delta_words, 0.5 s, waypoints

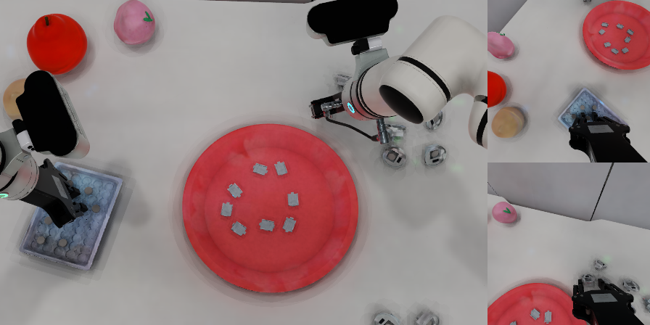R 130 743 377, -9 92 37, 96 -2 27, 40. L -227 747 236, 19 98 11, 48 0 -88, 19. Camera 780, 0 93 36, 100 0 0

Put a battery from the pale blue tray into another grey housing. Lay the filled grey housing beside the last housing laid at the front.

R left 2 down 10 away 5 tipaway 0 close 1 L right 2 down 5 away 1 tipaway 0 open 1
